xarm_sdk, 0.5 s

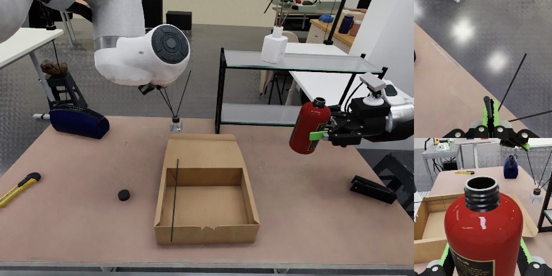R 421 -262 221, 9 97 -24, 100 -9 0, 70. L 624 168 230, 76 28 -58, 57 -73 39, 3. Camera -54 20 554, 78 -3 -62, 0 -100 4
right.set_servo_cartesian([421.3, -261.7, 220.7, -179.3, -76.0, 84.1])
right.set_gripper_position(679)
left.set_servo_cartesian([624.2, 168.0, 230.1, 146.1, -45.3, 63.5])
left.set_gripper_position(28)

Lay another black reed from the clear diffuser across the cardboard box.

right.set_servo_cartesian([421.3, -261.8, 220.9, -179.5, -76.0, 84.3])
right.set_gripper_position(286)
left.set_servo_cartesian([561.9, 140.4, 273.9, 169.5, -29.5, 39.2])
left.set_gripper_position(0)
